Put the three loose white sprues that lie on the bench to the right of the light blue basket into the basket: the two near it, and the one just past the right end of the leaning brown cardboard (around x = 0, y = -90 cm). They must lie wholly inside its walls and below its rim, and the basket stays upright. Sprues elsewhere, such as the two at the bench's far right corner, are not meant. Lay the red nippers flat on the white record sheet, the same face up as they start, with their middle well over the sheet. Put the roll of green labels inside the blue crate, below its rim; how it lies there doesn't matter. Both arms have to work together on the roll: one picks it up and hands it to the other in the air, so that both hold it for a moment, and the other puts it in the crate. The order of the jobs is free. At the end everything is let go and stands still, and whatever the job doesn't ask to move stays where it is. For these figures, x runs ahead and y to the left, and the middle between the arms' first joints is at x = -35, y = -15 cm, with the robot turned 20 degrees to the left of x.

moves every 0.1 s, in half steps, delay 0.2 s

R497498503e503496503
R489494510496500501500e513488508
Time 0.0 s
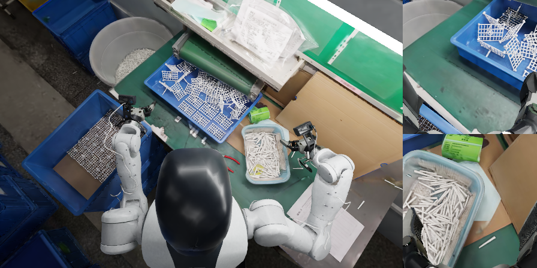C573 R600741326466558574590497543121e607742213 L427737371511528595599497490120e421762244

R476490518492500501500e526476517
R466486524490500501500e536462526
R454484527487500500500e543450535
R446488528482500497500e548438544
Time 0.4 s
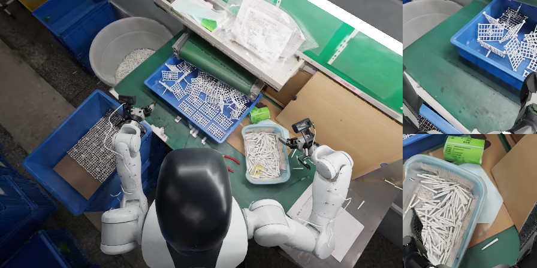C573 R597740329466561572591500542120e611738216 L427737371511528595599497490120e421762244

R439494526478502497500e550424551
R438500522475504495500e546416557
R440508517474508490500e539408561
R446516509472512486500e531402564
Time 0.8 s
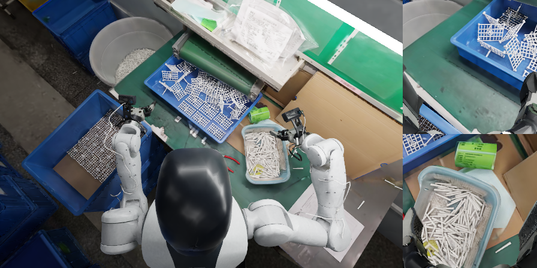C573 R587737334469570564592505539120e620725224 L427737371511528595599497490120e421762244

R454520502474512483500e520400563
R465526495475516481500e511402561
R477532488474518479500e502404558
R484532484478518478500e493412557
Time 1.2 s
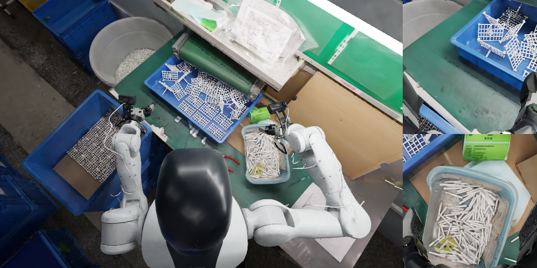C573 R577740336482583552596504528120e625706237 L427737371511528595599497490120e421762244

R496528482482520476500e486418549
R505518484486518477500e484426541
R506514486489514480500e483442533
R507510489493510485500e486458523
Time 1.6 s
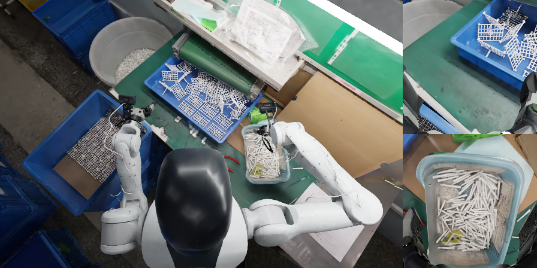C573 R575746333502591541599492513120e624689247 L427737371511528595599497490120e421762244

R504506492495506491500e492476513
R503502497e496490506
hold
hold
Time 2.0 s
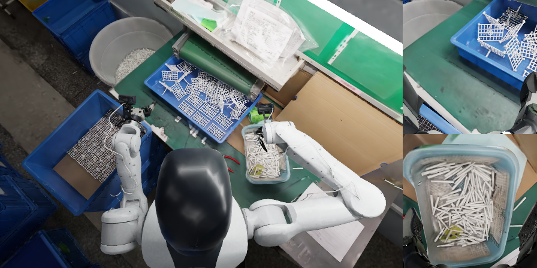C573 R576748331513592536598484507120e622681252 L427737371511528595599497490120e421762244

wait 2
R499506509503514501495 L523498480500512500500
R498510520506528504495 L547496458500524500500
R498518528508540504491 L572492431501538502500
R498522532508548504493 L590492414501548502500
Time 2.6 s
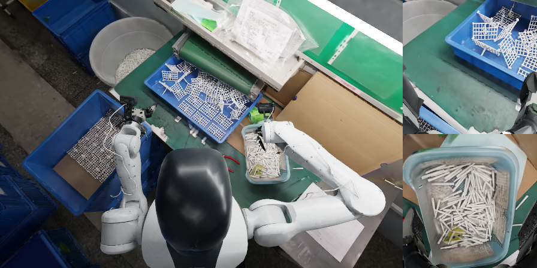C573 R576748332515592536599485499118e620679254 L431737368517528595599497484120e421762242

R503522535508552499489 L597492408501552504500
R514516544512564498492e380366566 L597492408501552504500
R521520552516576497489e373394576 L598490406501552502500
R523522558517584495493e381430587 L600492405501552502500
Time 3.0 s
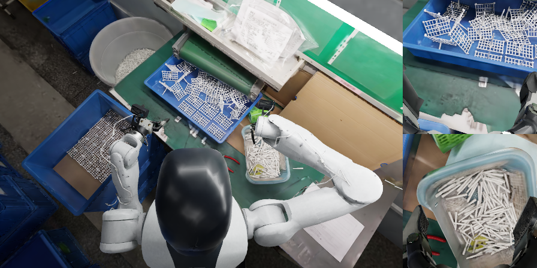C573 R573753337518592535596491475106e611665262 L450735351548528583587498450120e416763234

R523526558518588490489e381458593 L600492407501552502500
R520530557518588490493e369470597 L600492407501552502500
R515532554515588489489e355478597 L600492407503552503500
R511534553515586487492e345492594 L600490407503554503500
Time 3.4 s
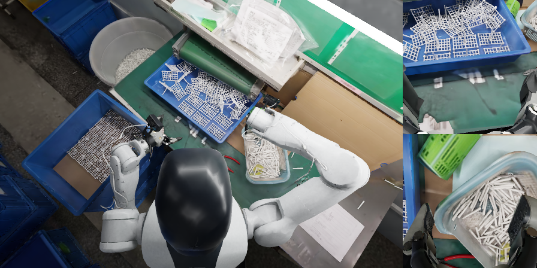C573 R573755345529590533581496442093e596655273 L471733331576528559562498421120e411761231

R507530548514576485490e354506582 L589492419503548501500
R502526546512564486494e373522568 L577494431503540501500
R500520534508542491494e412526547 L557498448500530500500
R501514523504524494500 L544496461500522500500e479488528
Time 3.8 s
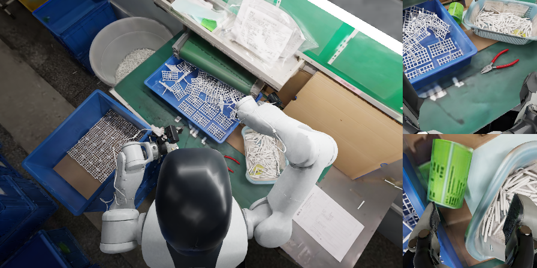C573 R575760353547586521543499410080e574653286 L491731313592528529531500405120e408760236

R503506510501512496500 L521500481501512502500e478488517
R501504504 L506502494
hold
hold
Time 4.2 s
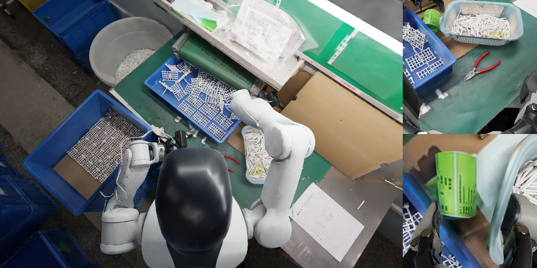C573 R574762357553584515528500404076e563656292 L498731306595528517518501402120e405758240

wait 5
R520500510506496513500
R541502523512492525500
R548508526515496527500
R543516528514500523500
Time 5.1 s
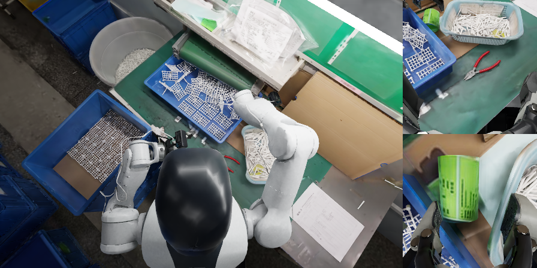C573 R577763359548586519531504405076e568657291 L498731306594528517518501402120e405758240

R533532529510504518500
R526542529506506513500e511530515
R512534517502502508500e496520514
R502530508501500504500
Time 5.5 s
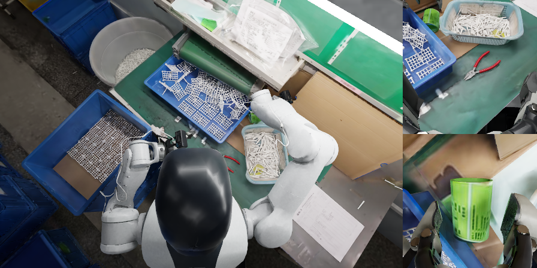C573 R585767365535590527529517406076e581660289 L498731306594528517518501402120e405758240

R493530504500500506500
R490532503499500509500
R493522504500500506500
R492518502499500504500
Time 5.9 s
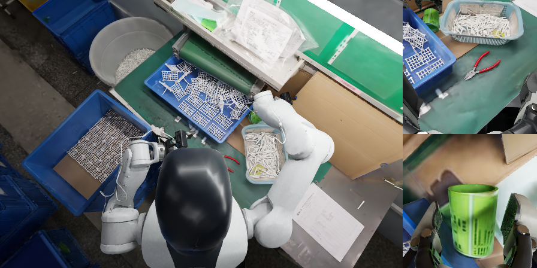C573 R586774367532591527528518406076e581664291 L498731306594528517518501402120e405758240

R490516503500498506500
R492514502
R494512500
R492510501501500504500
